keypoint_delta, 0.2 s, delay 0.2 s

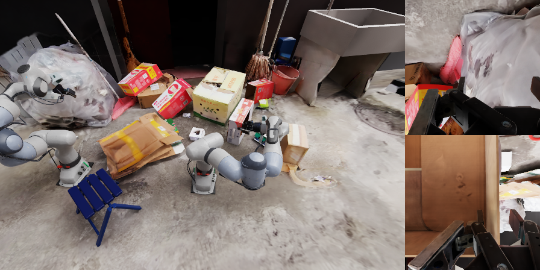R 306 939 1017, -84 35 41, -43 1 -90, 40. L -962 754 1120, 3 86 51, -100 2 3, 88. Camera 1163, 1 71 70, 100 -2 0

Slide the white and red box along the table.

R495507500486506467520505539
